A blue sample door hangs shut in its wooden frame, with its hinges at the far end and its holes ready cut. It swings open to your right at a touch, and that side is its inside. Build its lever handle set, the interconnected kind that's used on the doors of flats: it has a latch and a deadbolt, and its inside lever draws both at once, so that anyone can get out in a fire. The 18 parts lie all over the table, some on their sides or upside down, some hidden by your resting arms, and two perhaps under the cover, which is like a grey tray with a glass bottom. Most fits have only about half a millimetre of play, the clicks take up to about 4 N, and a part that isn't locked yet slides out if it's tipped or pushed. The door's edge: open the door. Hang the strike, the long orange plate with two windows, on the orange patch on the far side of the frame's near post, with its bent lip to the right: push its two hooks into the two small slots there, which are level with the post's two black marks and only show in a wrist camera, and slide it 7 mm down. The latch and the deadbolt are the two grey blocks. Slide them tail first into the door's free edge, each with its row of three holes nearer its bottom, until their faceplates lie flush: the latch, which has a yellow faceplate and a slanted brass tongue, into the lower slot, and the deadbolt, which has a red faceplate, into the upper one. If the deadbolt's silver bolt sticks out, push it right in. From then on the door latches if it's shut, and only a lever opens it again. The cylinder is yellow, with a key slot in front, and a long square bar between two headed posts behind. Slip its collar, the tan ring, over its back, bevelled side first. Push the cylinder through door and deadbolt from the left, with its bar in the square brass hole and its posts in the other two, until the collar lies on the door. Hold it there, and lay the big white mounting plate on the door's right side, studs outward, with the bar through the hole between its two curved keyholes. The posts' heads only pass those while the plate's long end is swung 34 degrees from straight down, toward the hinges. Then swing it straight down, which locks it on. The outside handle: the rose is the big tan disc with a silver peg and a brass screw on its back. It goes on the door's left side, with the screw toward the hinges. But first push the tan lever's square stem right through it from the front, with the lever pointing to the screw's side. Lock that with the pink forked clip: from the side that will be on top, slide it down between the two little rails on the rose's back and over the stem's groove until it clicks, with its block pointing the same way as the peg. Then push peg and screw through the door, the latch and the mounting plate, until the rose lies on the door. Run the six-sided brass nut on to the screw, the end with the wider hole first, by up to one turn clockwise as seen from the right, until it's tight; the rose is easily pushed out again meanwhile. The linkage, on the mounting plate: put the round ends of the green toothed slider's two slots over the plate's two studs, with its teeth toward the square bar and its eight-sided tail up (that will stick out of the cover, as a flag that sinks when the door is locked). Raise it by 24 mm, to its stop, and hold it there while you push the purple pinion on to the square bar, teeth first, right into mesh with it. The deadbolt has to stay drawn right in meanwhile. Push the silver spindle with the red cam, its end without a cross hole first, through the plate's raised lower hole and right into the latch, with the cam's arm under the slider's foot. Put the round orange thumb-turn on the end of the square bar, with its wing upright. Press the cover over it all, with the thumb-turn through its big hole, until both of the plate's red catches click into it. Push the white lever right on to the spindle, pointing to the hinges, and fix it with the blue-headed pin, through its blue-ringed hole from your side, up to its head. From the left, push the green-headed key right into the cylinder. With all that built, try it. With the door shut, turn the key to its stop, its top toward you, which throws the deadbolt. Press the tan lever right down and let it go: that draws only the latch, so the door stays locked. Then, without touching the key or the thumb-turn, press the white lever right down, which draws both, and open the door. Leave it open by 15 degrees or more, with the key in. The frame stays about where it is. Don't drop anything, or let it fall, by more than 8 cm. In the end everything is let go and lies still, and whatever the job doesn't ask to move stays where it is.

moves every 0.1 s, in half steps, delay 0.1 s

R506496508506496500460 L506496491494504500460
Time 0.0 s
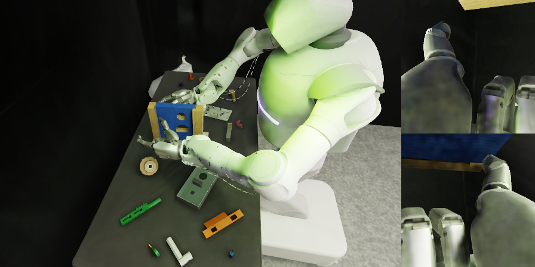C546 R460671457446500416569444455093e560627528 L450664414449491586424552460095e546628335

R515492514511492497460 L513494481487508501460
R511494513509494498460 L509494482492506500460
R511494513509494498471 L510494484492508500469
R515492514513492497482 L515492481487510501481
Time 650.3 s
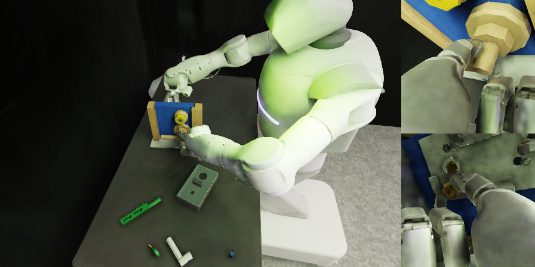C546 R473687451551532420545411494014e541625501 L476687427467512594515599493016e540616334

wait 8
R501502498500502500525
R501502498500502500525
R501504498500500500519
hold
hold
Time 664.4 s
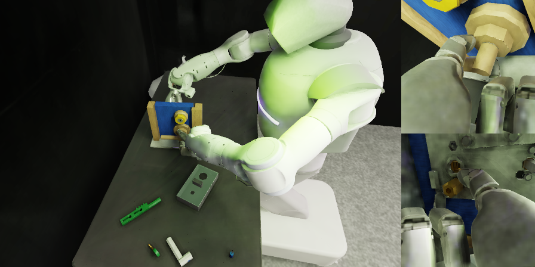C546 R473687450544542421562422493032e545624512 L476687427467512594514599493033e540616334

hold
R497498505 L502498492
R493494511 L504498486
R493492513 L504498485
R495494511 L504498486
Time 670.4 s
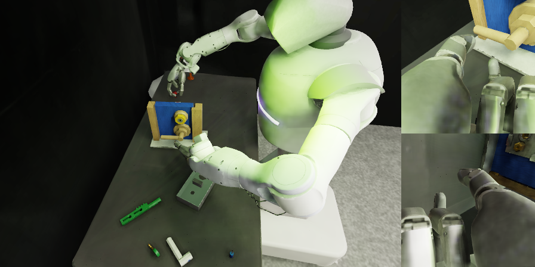C546 R468687503519580443575451456032e557609533 L476679407442501581539588527033e552613319

R502502525507502504500 L499498496503494495500
R501504527509502504500 L497498495503494495500
R501504529509502504500 L498498493505494495500
R501502529507504504500 L498498493505494495500
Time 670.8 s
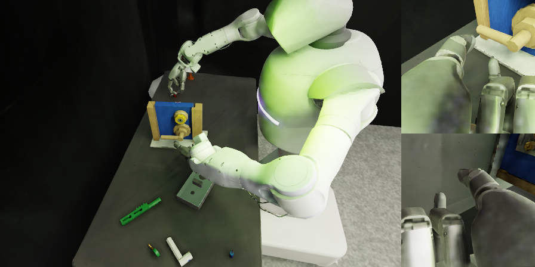C546 R469687508516583447576455453032e559609535 L476679406439500579541586531033e553614319

R501502529507504506500 L498498493505492495500
R501504529509502506500 L497498495503492495500
R501504529509502504500 L497498495503494495500
R500504523507502504500 L497498495505496495500
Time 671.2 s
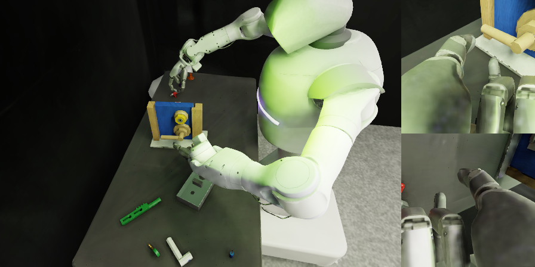C546 R469688515511587452576462448032e561608537 L475678405434500575542583537033e554614318

R500504523505502503500 L498500493505494495500
R501504527507504504500 L498498493503494495500
R502504530509504504500 L497498495503494495500
R502504530509502504500 L497498495505494495500
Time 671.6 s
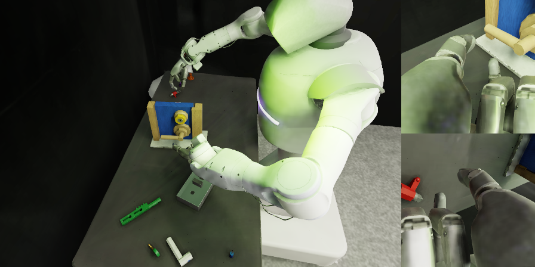C546 R469689520508590457577467445032e562608538 L475678403431500573543580541033e555614318

R501504529507502504500 L498500493505494495500
R501502529507504506500 L498500493505492495500
R502504530509504506500 L498498493504492493500
R504504526507502504500 L499498496503494495500
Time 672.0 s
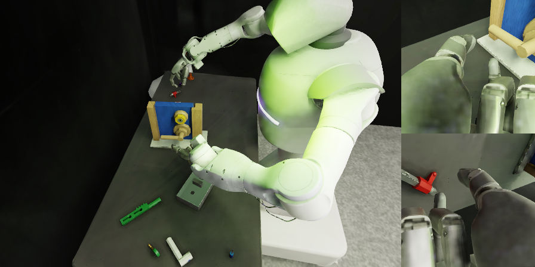C546 R469689526503593462577473442032e564607539 L474678402428500569544577546033e555614317

R502504523505502503500 L497500495503494497500
R501504527507502504500 L498500493505494495500
R501504529509502504500 L498500493505494495500
R501504529509504504500 L498500493505494495500
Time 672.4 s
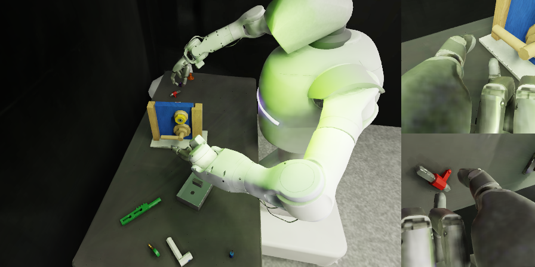C546 R469690532500595467577479439032e565607540 L474677401425500566545574551033e556614317

R502504530507504504500 L498500493503494495500
R503506528507502504500 L498498493503492495500
R501506529509502504500 L497500495505492495500
R502504523507502504500 L497500495503494495500
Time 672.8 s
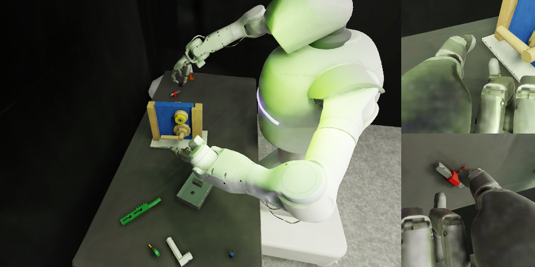C546 R469691537497596473576485437032e566607541 L473677400422501562545570555033e557615316

R502502523507502504500 L498500493503494495500
R501504527507504504500 L498500493505494495500
R502504530507504504500 L498500493506492493500
R502506530509502504500 L498500493506492493500
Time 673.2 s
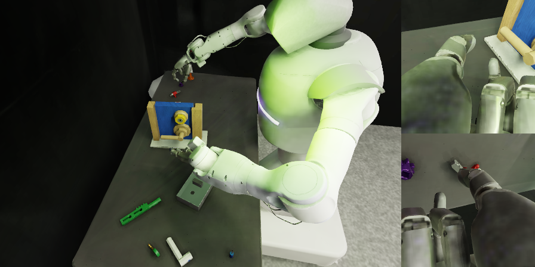C546 R469692543493597478575491435032e567607541 L473677398419502559545567560034e557615316

R502504530509502506500 L498500491504492493500
R502504530507504506500 L498500491503492495500
R502504523505502503500 L498500493505494495500
R502504523507502504500 L496502493506492493500
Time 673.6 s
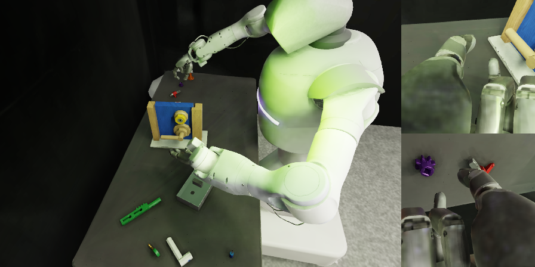C546 R470692549489598484574497433032e569608542 L472677397416503554544563564034e558615315

R501504527509502504500 L497502489508488492500
R502504530509504504500 L497502487509486490500e511510497
R502504525507504504500 L495500488507486489500
R502504515 L494504482512482487500
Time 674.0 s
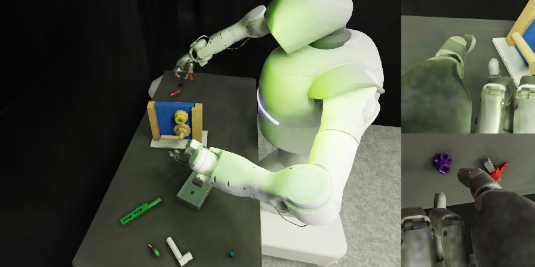C546 R470693554486598490573504432032e569608542 L471677395412506547542556572034e560616315

R501502504 L494504478515476483500
L492504475515474481500
L492504475515476481500
L493506473515474481500
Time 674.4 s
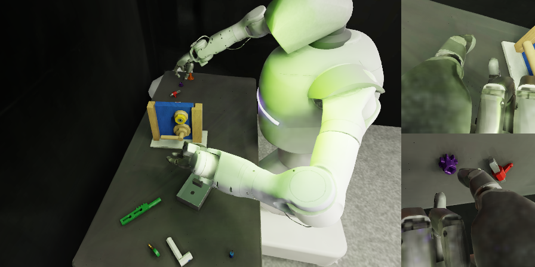C546 R470693555485599491573505431032e569608542 L470678390406513532534543584034e561617314

L493506473517474482500
L492508475517474484500
L491508473515474483500
L496506484509484490500
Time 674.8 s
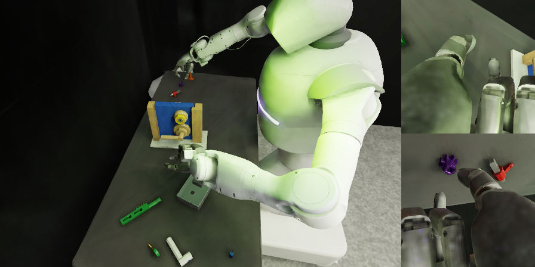C546 R470693555485599491573505431032e569608542 L468679385404523516522528594034e563617313

L496506484509484490500
L494510478512478485500
L496506484509486490500
L496506484508486492500e512518501
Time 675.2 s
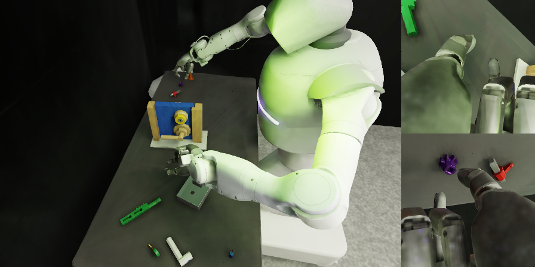C546 R470693555485599491573505431032e569608542 L467681381405530505511519598034e563618313

L494510478514478487500e514522502
L498512483511484489500
L496510484509484490500
L495512480511480489500
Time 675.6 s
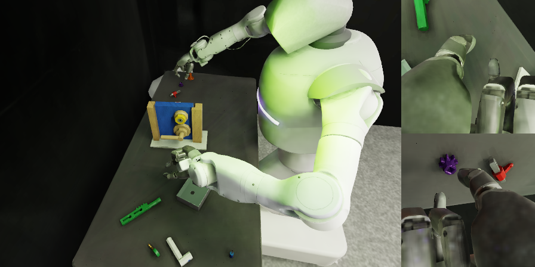C546 R470693555485599491573505431032e569608542 L466682377407537496500511599034e565621314

L496510484511484490500e521538508
L498514483511484490500
L499518479511480489500
L498518483511482489500
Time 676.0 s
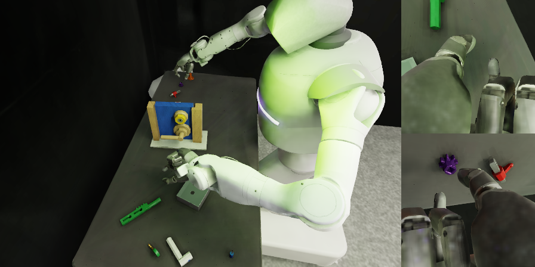C546 R470693555485599491573505431032e569608542 L465684373411543488489504599034e569627315

L498518485511484490500
L498516485511482490500
L500516484511482490500e521546528
L501512490508490494500
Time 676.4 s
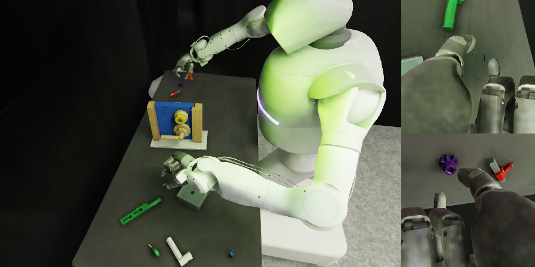C546 R470693555485599491573505431032e569608542 L464687369416551479475498597034e574637319

L500512492505492495500
L497510489506488493500e509526521
L497510489506488493500e512530526
L498510491508490494500
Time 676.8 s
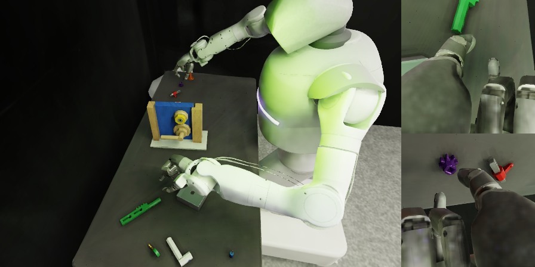C546 R470693555485599491573505431032e569608542 L463689366421556474465494594034e576643324

L500510492505490495500
L500506494503494497500
L499506496503494497500e508524525
L499506496505494497500e509528527
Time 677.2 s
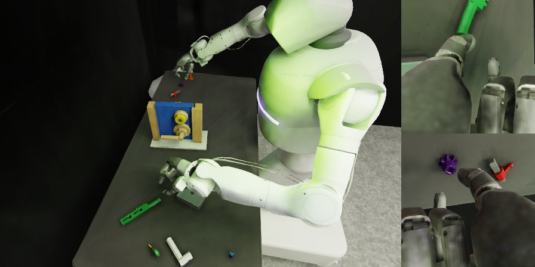C546 R470693555485599491573505431032e569608542 L463690364424559472460493591034e577645326

L501508496505494495500
L500506494503494497500
L499504496505494497500
L499504496505494497500e505516520
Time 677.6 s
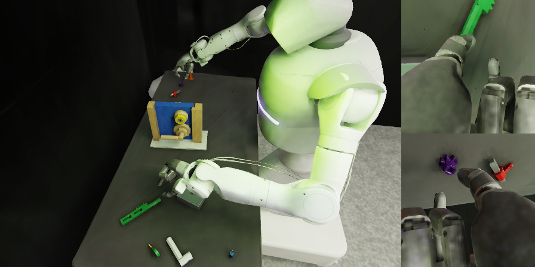C546 R470693555485599491573505431032e569608542 L463692363427562470455491589034e578649330

L499504496503496497500e506520524
L499506498503496497500
L499504498
L499504498502496499500
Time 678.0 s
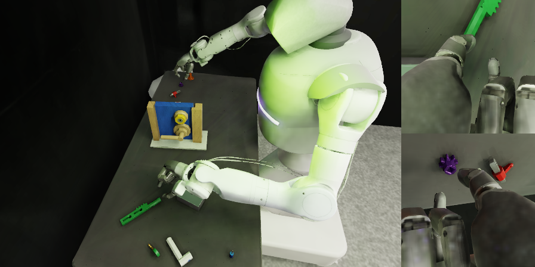C546 R470693555485599491573505431032e569608542 L462693362430564469452490587034e579651333

L499504496502494499500
L499502496502494499500
L499504496505496497500e503514519
L499506496505496497500e503514521
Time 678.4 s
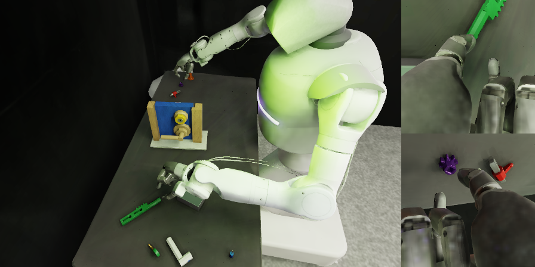C546 R470693555485599491573505431032e569608542 L462693361432565467448489585034e579652334

L501506498502496499500
hold
hold
hold
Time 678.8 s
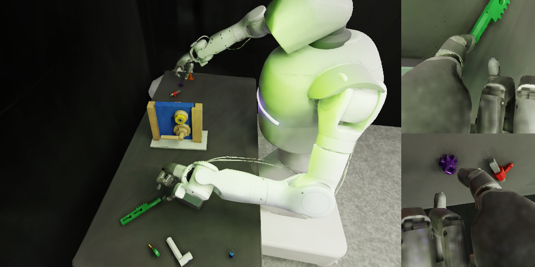C546 R470693555485599491573505431032e569608542 L462694360433567467446488584034e579654336

hold
L498498499e498500499
L498498501498502499500e496500501
L495494505493502502500e494498500
L490492506491504504500e492498500
L486488507488506505500e490496499
L485486509486508507500e488496499
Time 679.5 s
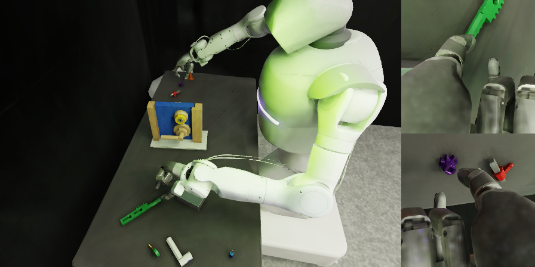C546 R470693555485599491573505431032e569608542 L461693361431564465448492585034e578653337

L483482510483508508500e486494498
L480478511479510509500e484494498
L476474512477512510500e482492499
L476472514474512512500e480492499
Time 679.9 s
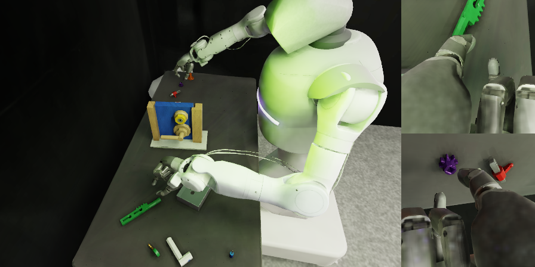C546 R470693555485599491573505431032e569608542 L457690363426556461453499588034e575652336

L473468516472512513500e478490498
L471464517471514517500e476488498
L470458519468516518500e476486498
L470454521466516518500e474486497
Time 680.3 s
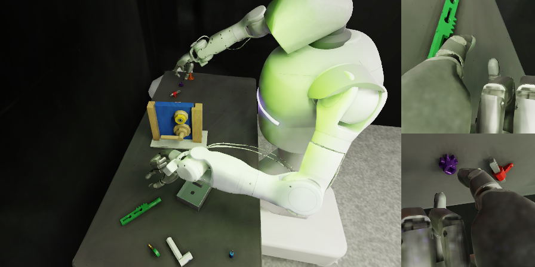C546 R470693555485599491573505431032e569608542 L451682366416536459462516591034e570650336

L469450525464516519500e471484499
L470446527461516523500e471482499
L470442529458518524500e472480497
L471436532456518526500e472478497
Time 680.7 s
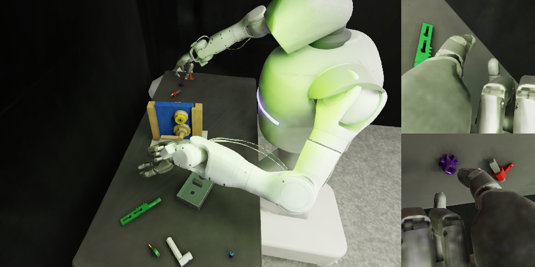C546 R470693555485599491573505431032e569608542 L444672371408511463469537588034e564646336

L472434534456518526500e472478497
L476432537455518528500e472476497
L479428540453518529500e472474497
L484428545451518530500e472472497
